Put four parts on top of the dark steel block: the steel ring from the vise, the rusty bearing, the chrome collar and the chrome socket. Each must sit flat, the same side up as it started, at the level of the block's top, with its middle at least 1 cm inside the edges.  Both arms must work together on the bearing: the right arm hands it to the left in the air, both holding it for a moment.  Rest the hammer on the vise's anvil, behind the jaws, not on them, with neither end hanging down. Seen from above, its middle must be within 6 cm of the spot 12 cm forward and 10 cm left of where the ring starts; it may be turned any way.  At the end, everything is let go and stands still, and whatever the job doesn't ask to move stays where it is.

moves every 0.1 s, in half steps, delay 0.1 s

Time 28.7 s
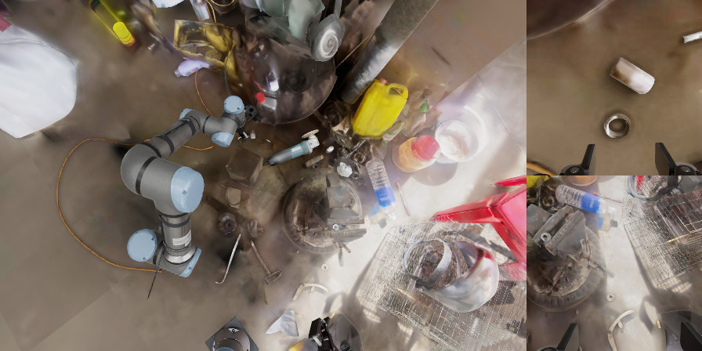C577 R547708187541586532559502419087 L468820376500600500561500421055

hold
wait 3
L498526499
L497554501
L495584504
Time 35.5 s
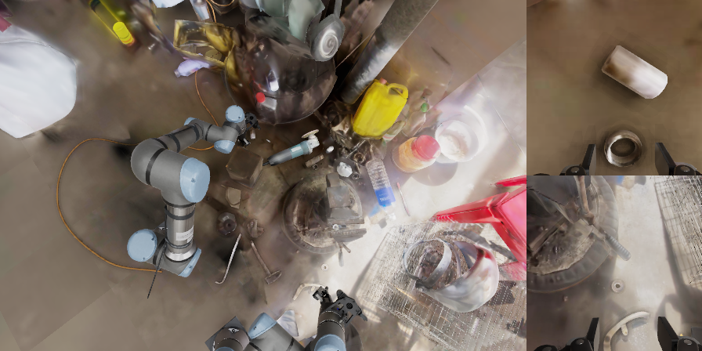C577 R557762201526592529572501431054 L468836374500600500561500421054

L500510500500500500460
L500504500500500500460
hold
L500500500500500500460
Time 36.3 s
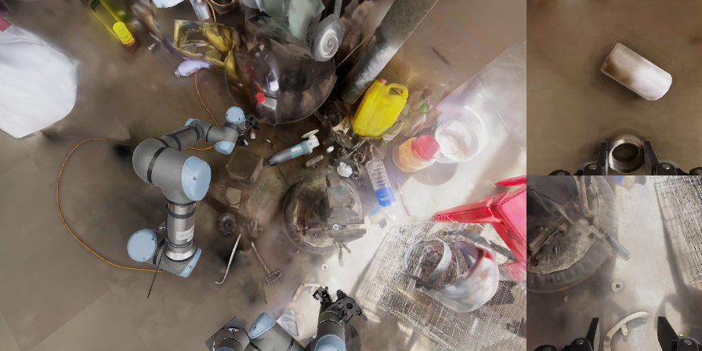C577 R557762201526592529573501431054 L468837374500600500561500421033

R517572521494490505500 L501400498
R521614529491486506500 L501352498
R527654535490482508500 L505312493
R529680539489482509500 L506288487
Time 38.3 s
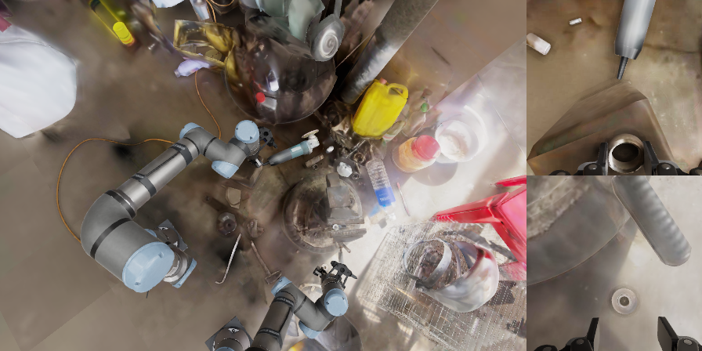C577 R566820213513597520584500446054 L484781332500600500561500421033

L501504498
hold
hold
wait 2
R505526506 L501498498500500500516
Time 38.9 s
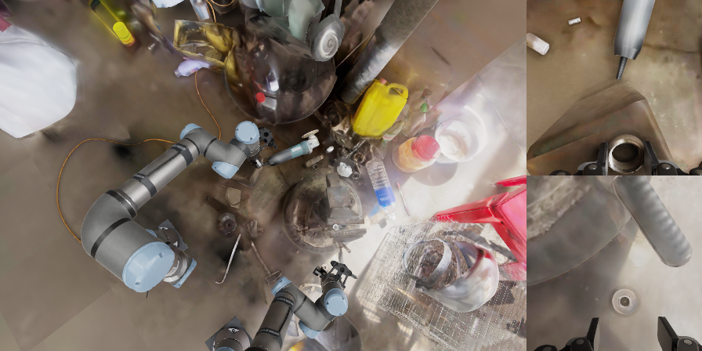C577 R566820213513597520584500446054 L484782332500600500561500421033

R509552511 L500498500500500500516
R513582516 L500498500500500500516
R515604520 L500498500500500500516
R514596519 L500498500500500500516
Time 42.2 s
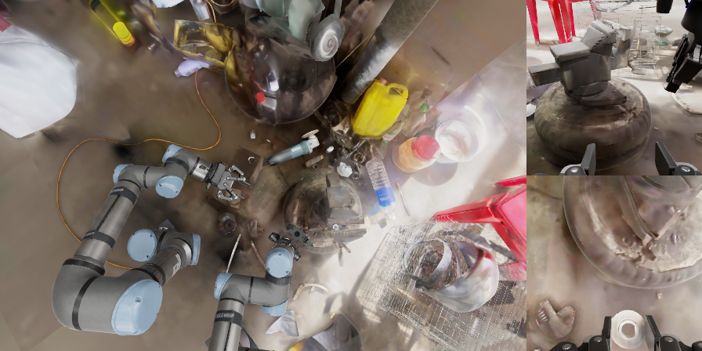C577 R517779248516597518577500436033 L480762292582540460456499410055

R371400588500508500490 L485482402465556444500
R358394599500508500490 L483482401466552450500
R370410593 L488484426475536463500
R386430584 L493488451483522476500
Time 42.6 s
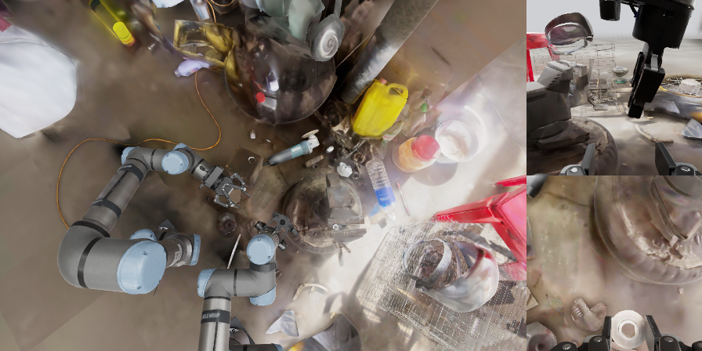C577 R501767259516597518574500433033 L479760280576516437436500423055

R420454556 L495492472489512488500
R449472535 L497496486495506494500
R473484518 L499500494
R487492508
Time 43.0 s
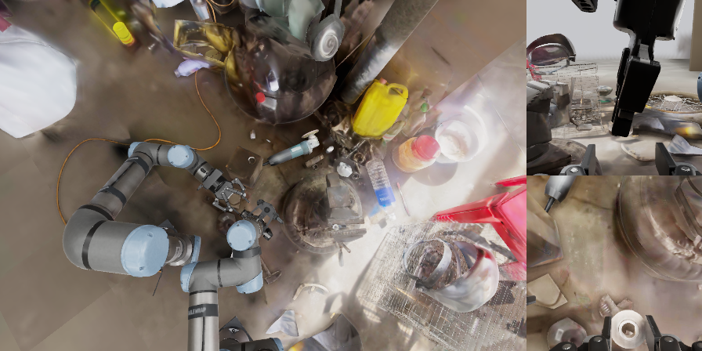C577 R492762266516597518574500433033 L478759277574509433433500426055

R494496501
hold
hold
hold
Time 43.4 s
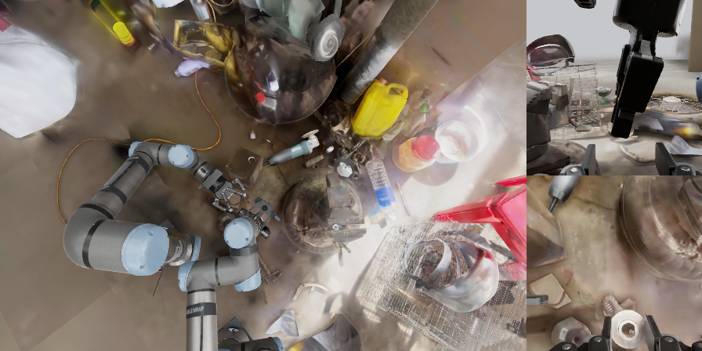C577 R491762267516597518574500433032 L478759277574509433432500426055

R502500497
R502500497
hold
hold
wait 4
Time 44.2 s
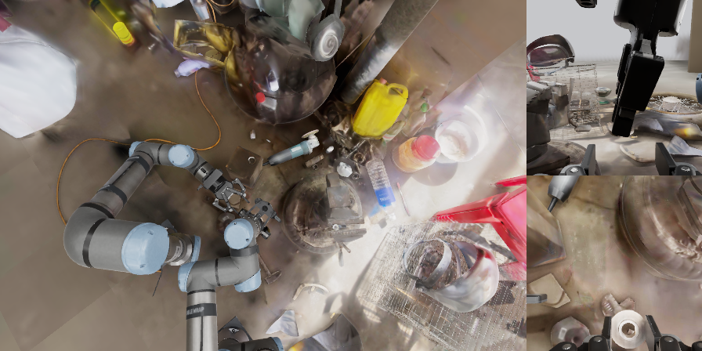C577 R491762266516597518574500433032 L478759277573509433432500426055

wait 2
L513500485
L528502471
L554506447
L575510428
L575510428
L567508435
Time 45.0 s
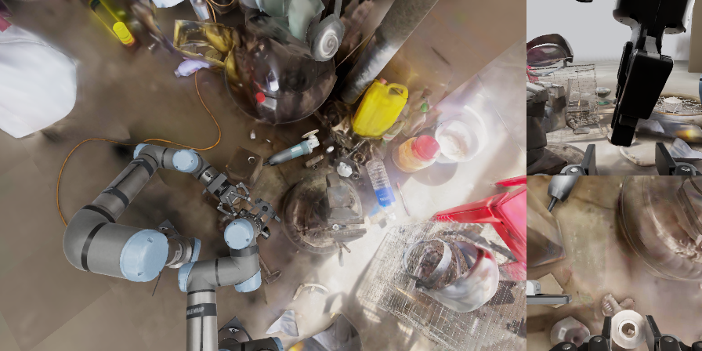C577 R491762266516597518574500433032 L485760271573509433432500426055

L554506447
L543504459
L528504473500500500460
L517502483500500500460
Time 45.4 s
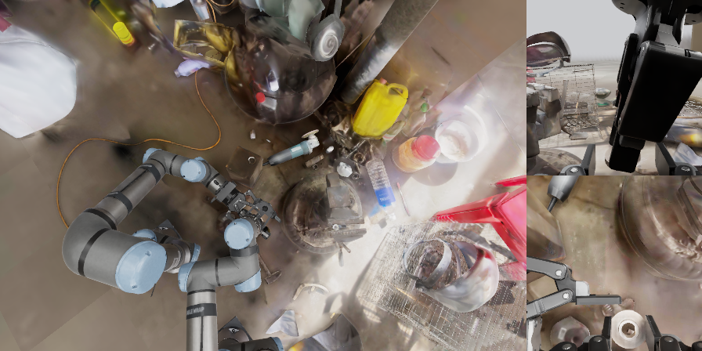C577 R491762266516597518574500433032 L491761265573509433432500426055

L508502491500500500460
L503502495
L501500498500500500460
L498500496500500500467
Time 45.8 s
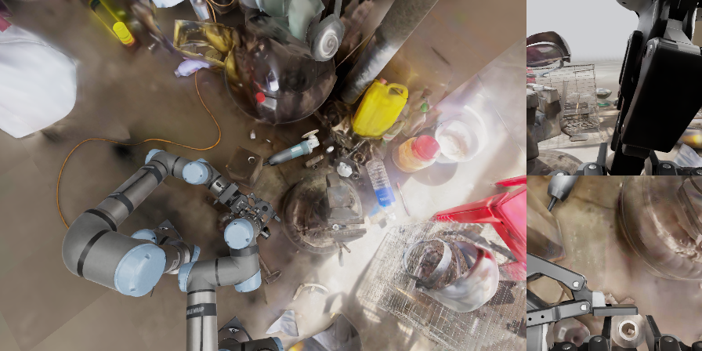C577 R491762266516597517574500433032 L492761264574509433433501426032

L498500496500500500468
L498500496500500500468
L498500496500500500468
L498500496
L498502496
L499502494
R500498500501500498516 L499502494
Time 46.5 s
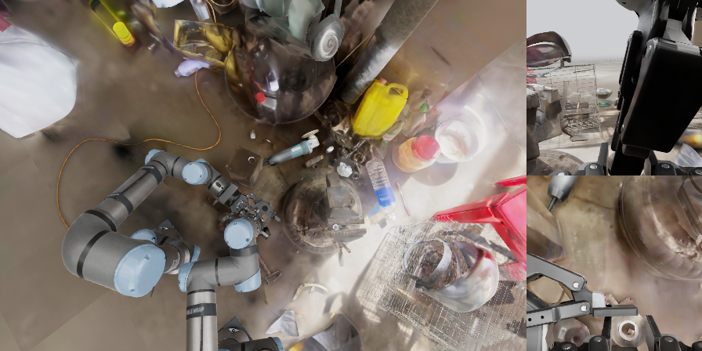C577 R491762266516597517574500433032 L492761264574509433433501426032

R500498500501500498516 L499502494
R502498501501500498516 L498500496
R502498501500500500516 L498500496
R498476496500500500513 L499500497
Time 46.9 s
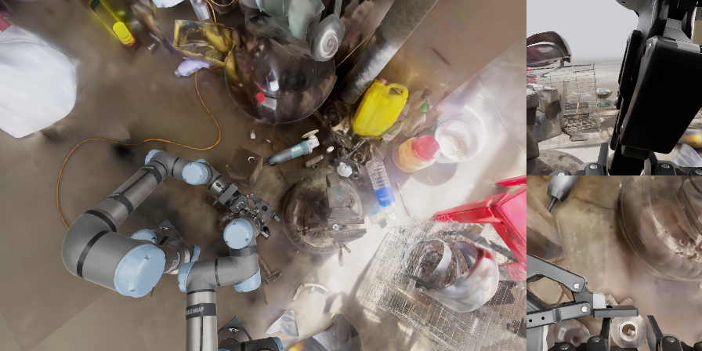C577 R491762266517597518574499433048 L492761264574509433433501426032

R494454491
R492428465499492502500 L491502523
R491408443499484502500 L483506546499498502490
R500432398495464504500 L463512596501494503490
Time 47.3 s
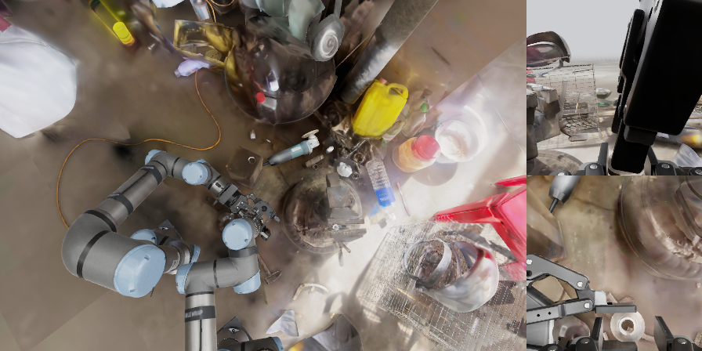C577 R491756264516597517575499434048 L492761265574509433433501426032

R512460360491446506500 L446518638502488504490
R521524344488428506500 L431524674502484504490
R527580338485418507500 L422528697504482505490
R528628351483412507500 L416532709504482505490
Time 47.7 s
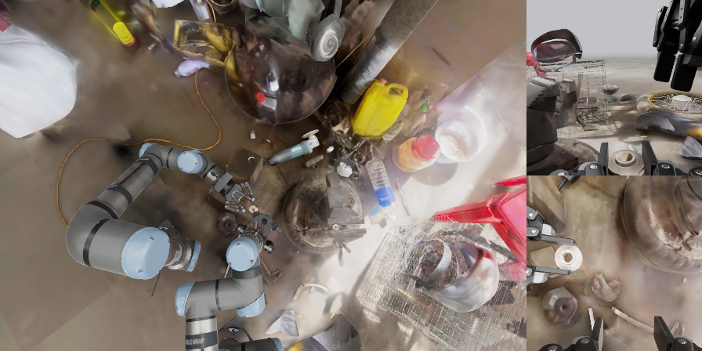C577 R492753248510598517588499453048 L485763281577510437436500423032

R526658365484408506500 L413534717504480505490
R524678378482408505500 L410544718504480505490
R523690387483410503500 L411552716504480505490
R522696394483410503500 L423566685504484505490
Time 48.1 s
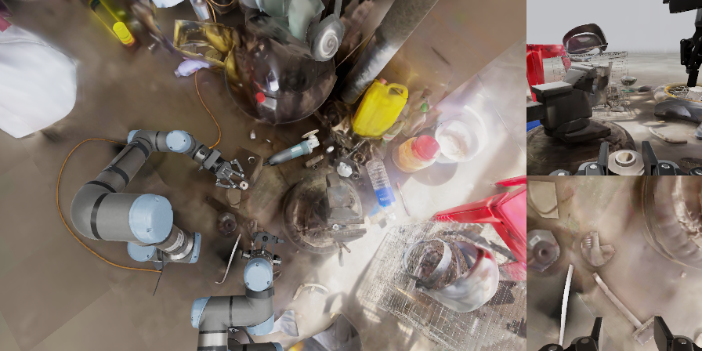C577 R495772233502599512599499489048 L475767307581513443443500418032

R522702401483412500500 L436576655502486504490
R522700406484414499500 L457574604502490504490
R521696410485418497500 L473566564501494503490
R516670424488430496500 L485548536
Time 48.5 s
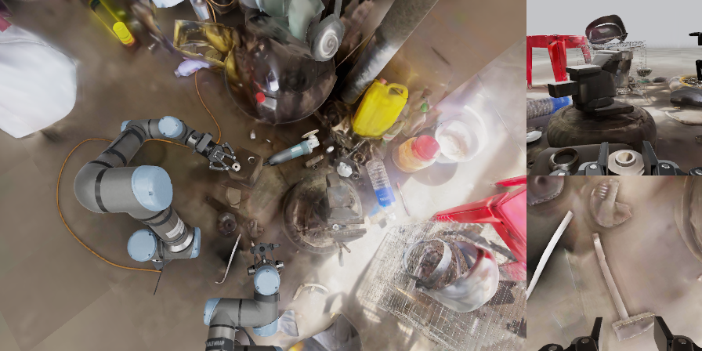C577 R498796222499600505597499526048 L468776324584515448447500415032

R514642437488440496500 L493530517
R509598455492460497500 L496518509
R506560470494474498500 L497510505
R505532482497486498500 L498506503
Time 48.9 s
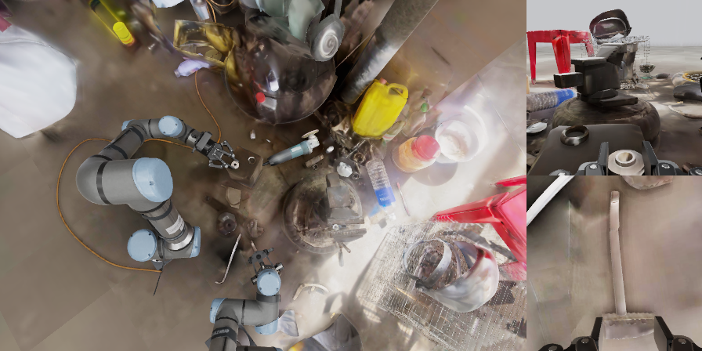C577 R499812215500600501588500547048 L468779326584516448448500415032

R502516490498494499500
R502508494
R501504496
R501504496
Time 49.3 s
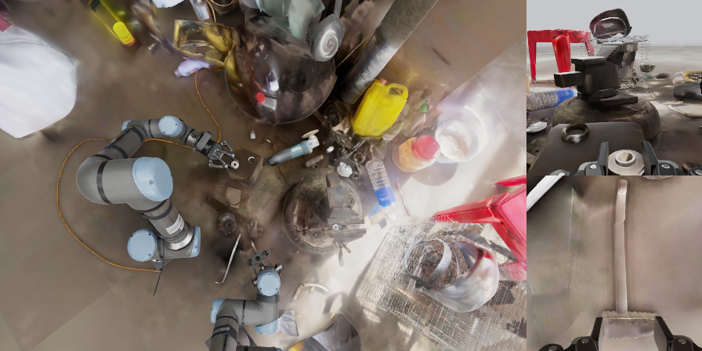C577 R500814214500600500587499549048 L467779326584516448448500415032

R501502498
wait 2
R499522497 L500498500500500500516
R501542496 L501498498500500500516
R500580493500498500500 L501498498500500500516
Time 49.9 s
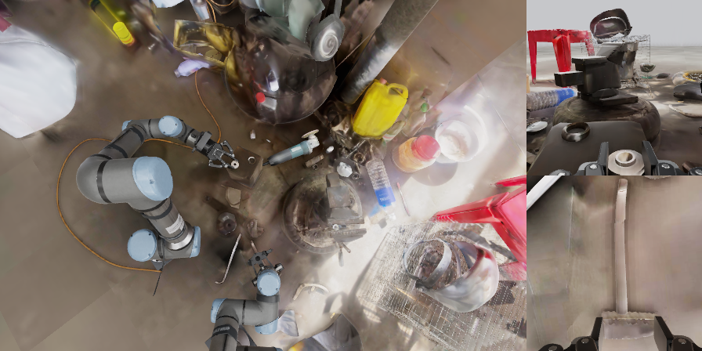C577 R500815214501600500587499549048 L467780327584516448448500415032

R498612492 L501498498500500500516
R498618492 L501498498500500500516
R498614492500496500500
R498592492
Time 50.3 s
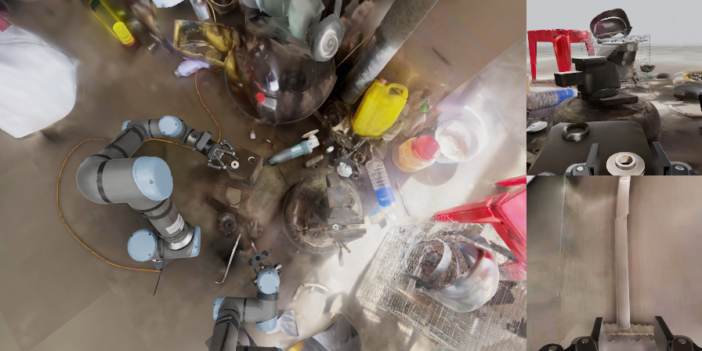C577 R500828214501600500587499550048 L467780327584516448448500415048

R500572493
R499546494
R501528496
R501516496500500500460
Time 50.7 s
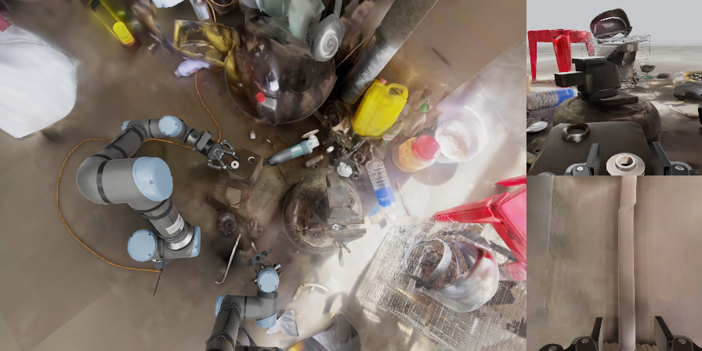C577 R499836213501600500586499551048 L467779327584516448448500415048

R499508497500500500460
R499504497500500500460
hold
R499502497500500500465
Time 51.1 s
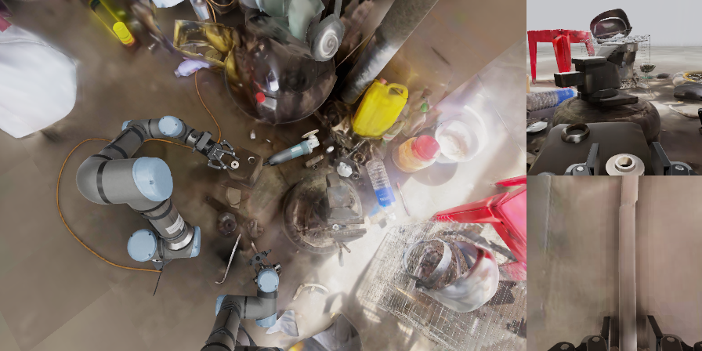C577 R499836213501600500586499551020 L467779326584516448448500415048

R499502497500500500480
R499502497500500500484
R499500497499500502484
R499476497499500502484 L499474502
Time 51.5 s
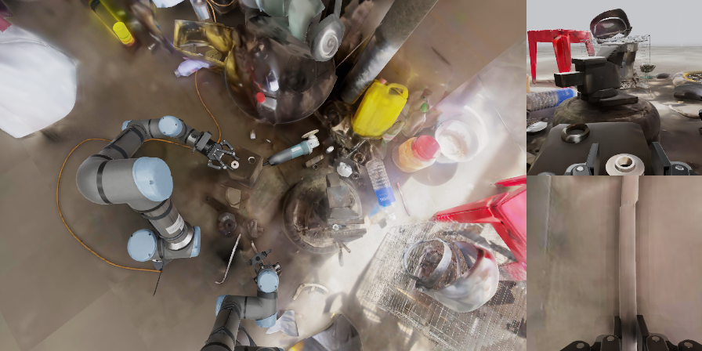C577 R499836213501600501586499551016 L467779326584516448448500415048

R499450497 L499448502
R502396501 L507426525511512515500
R505350506 L515412549523524530500
R511310512500502500490 L524436582539542549506
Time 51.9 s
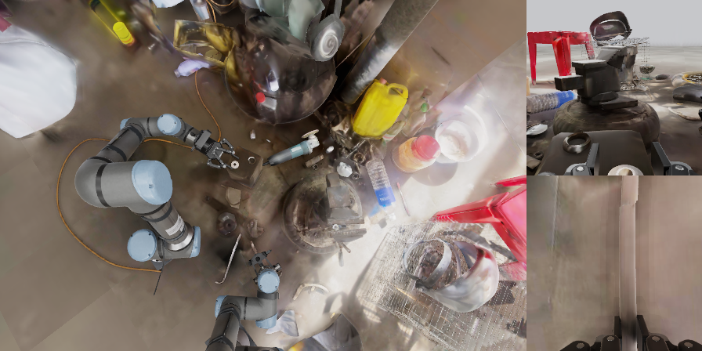C577 R499829213500600500586500551016 L468773328583519447446500416048

R516286516 L532464608553556564506
R526272525500506500490 L538500628569564569506
R535266534501506498490 L542528643576568572506
R550270551501510498490 L543552652586568569500
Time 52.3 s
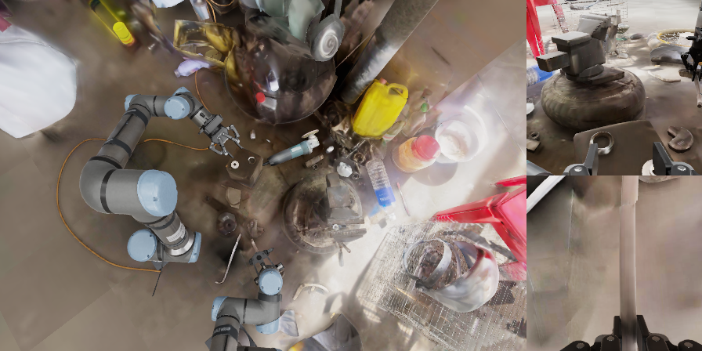C577 R502804216500600500587500550016 L471770340559551437427501432054

R562276565501512498490 L546566658592570564500
R582294586500514500490 L547584661598570556500
R596310603500518500490 L548596662602570549500
R616340624500520500490 L548624660602570539500
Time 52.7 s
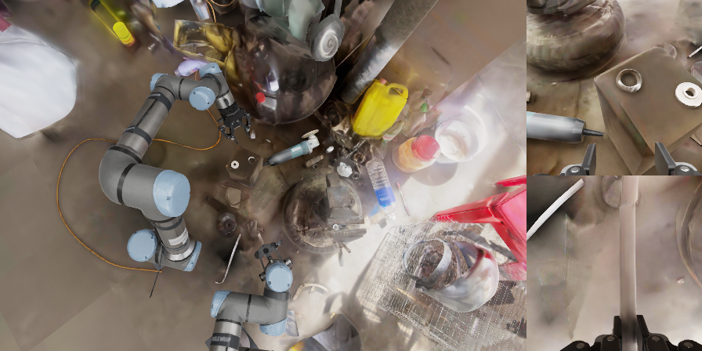C577 R509778225500600500589500545016 L476779358524584451410501457054

R629364640500524500490 L550646656602568532500
R638384652500524500490 L543670634589560523500
R645398659500526500490 L537690611575550518500
R649406661500526500490 L525676576552534512500
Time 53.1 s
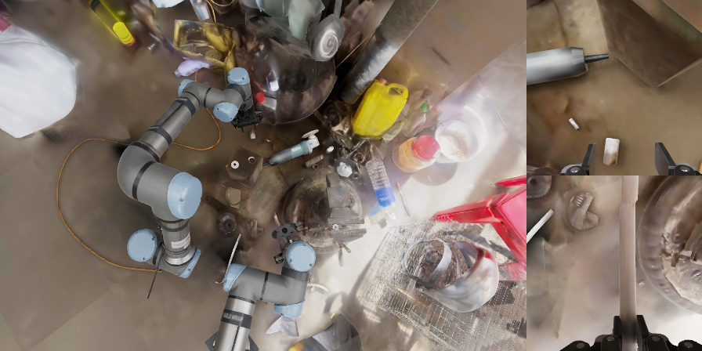C577 R525762242500600500593500537016 L482797376504599485401501484054

R652410664500526500490 L517656549534522507500
R652414664500528500490 L509610526519512504500
R652416666500528500490 L504572512509506501500
R654432668500528500490 L501542506
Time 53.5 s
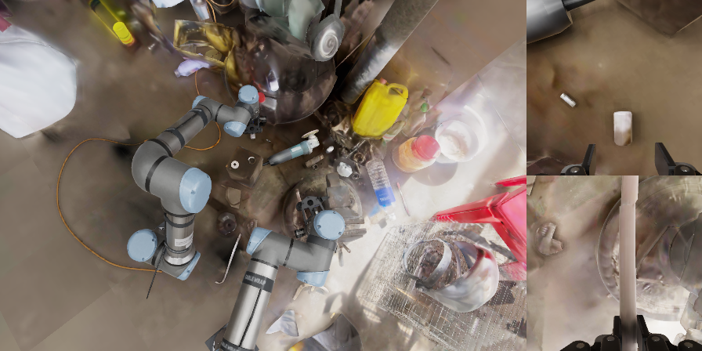C577 R542751262500600500597500526016 L484814382500600499400500493054

R656448671500528500490 L499522502
R647504660500526500490 L500512500
R638554649500524500490 L500508500
R605604612500518500490 L500506500
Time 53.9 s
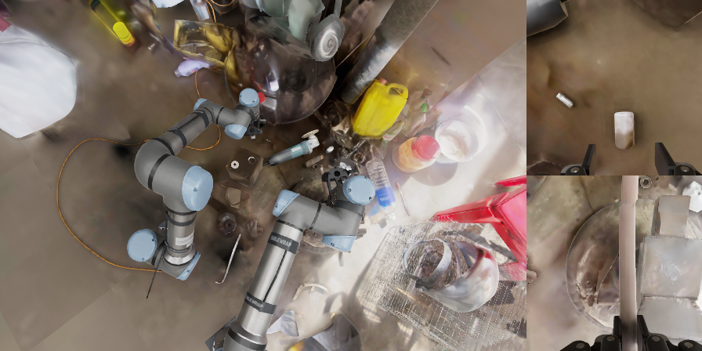C577 R560747282500600500599500515016 L484816382500600500400500493054

R576638580500514500490 L500504500
R547630547502508501490 L500504500
R528610527
R514576512
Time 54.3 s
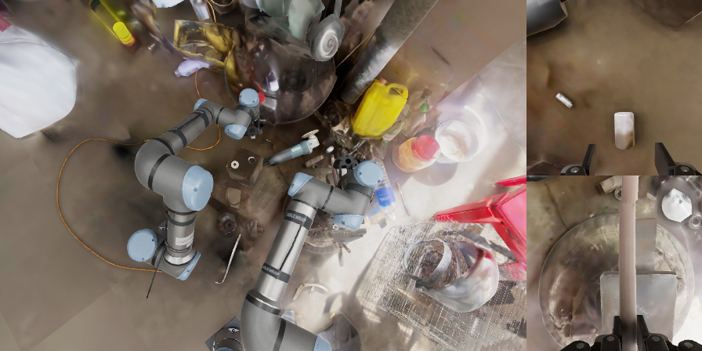C577 R569762292500600500600500510016 L484816382500600500400500493054

R507546505
R503524502
R502512501
R500504500
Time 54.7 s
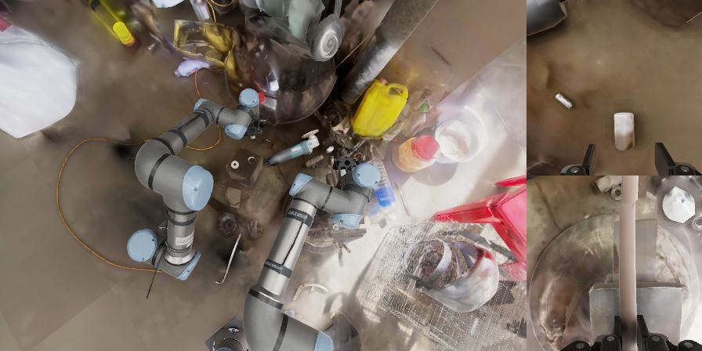C577 R570768293500600500600500509016 L484817382500600500400500493054

hold
hold
hold
hold
R499498497498500499520 L499518502
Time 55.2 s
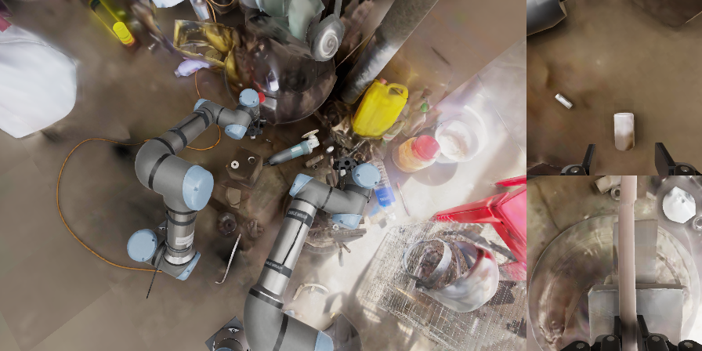C577 R570768293500600500600500509016 L484817382500600500400500493054

R499496497498500499520 L498536503
R499496497498500499520 L495570507500498500500
R499496497498500499520 L493600507500496500500
R498496499500500500514 L493606507
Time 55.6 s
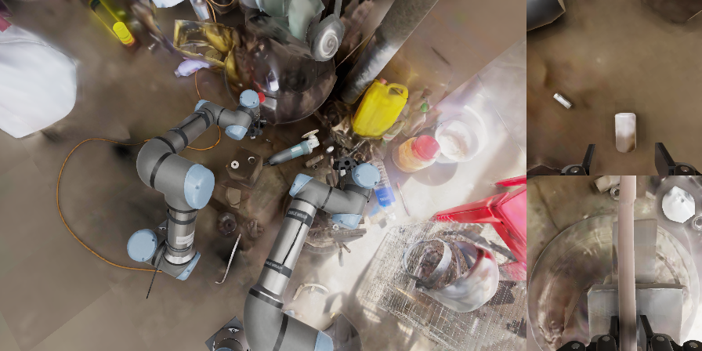C577 R570768293500600500600500509036 L484822383500600500400500493054

R498496499 L491602506500494500500
R498496499 L492582504
L493566503
R500496500 L494544501
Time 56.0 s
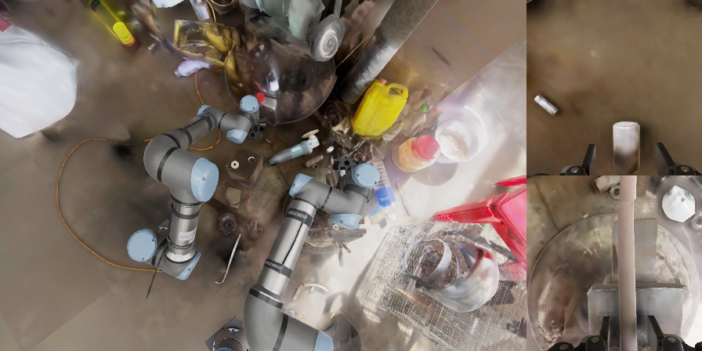C577 R570769292500600500600500509036 L483833384501600500400501491054

R500494500 L496528499
R500494500 L496516499500498500460
R500496500 L497510498500498500460
L497506498500498500460
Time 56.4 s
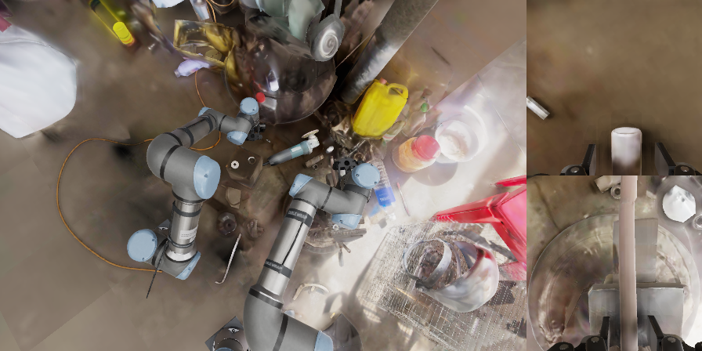C577 R570768292500600500600500509036 L483836384501600500400501491054

hold
L498502499499500502460
L498500499499500502468
L498500499499500502475
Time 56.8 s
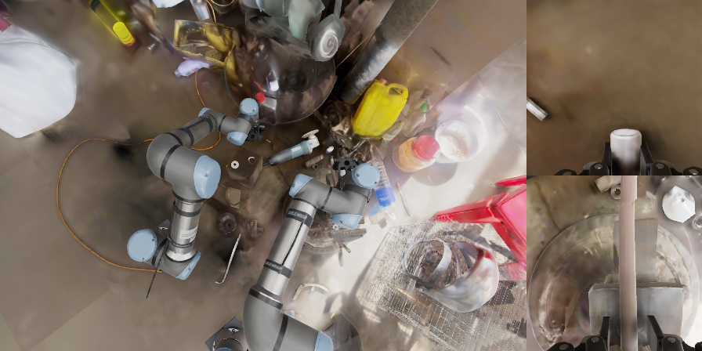C577 R570768292500600500600500509036 L483837384501600500400501490026

L498500499499500502475
L498500499500500500475
hold
R500476500 L498476499
R500454500 L498452499
R495414475 L499400494
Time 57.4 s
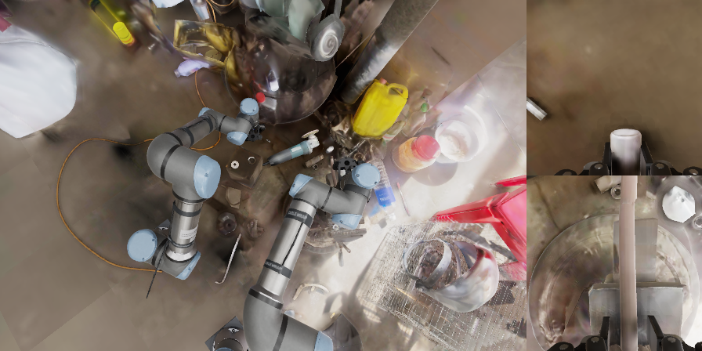C577 R570767292500600500600500509036 L483836384500600500400500490026

R492382448 L498352492
R485374402500500500514 L496316481
R480376364500502500514 L494290469
R473396335500502500514 L489282449
